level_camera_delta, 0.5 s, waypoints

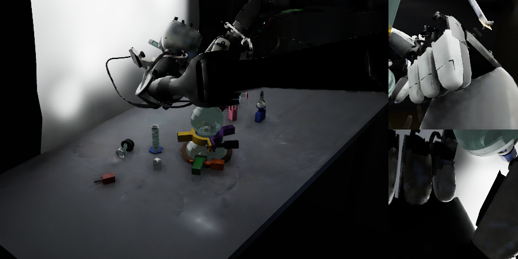R 39 544 1218, -71 -9 -70, 37 -89 -26, 62, tips 42 117 70, 45 30 77, 27 74 5, 40 74 -9, 51 73 -27. L -32 512 1234, 44 66 61, 33 -75 57, 16, tips 36 -94 67, 35 -50 69, 12 -75 5, 24 -76 -10, 38 -77 -26. Camera 737, 0 51 86, 100 0 0

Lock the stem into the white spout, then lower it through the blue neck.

R501504504501502498456t500500500r500500500 L497500500500499501521t500499500i500500500l500500500
